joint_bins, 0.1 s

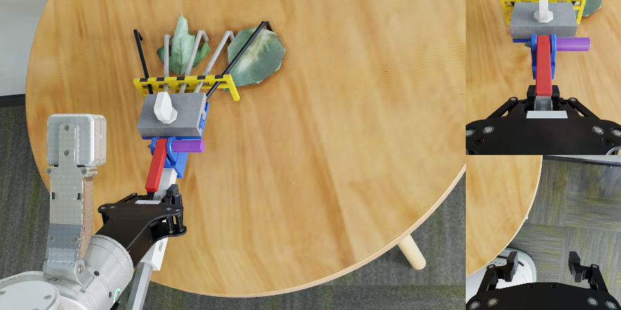R joints 84 46 -95 -71 121 61 -32, 530 -289 127, 19 4 -98, 16 -99 -1, 57. L joints -45 32 80 -100 -93 12 68, 459 85 67, 63 0 -78, 0 -100 0, 14. Camera 309 -208 715, 28 31 -91, 10 -95 -29

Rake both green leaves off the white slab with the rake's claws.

128 128 128 128 128 128 128 212 128 128 128 128 128 128 128 0
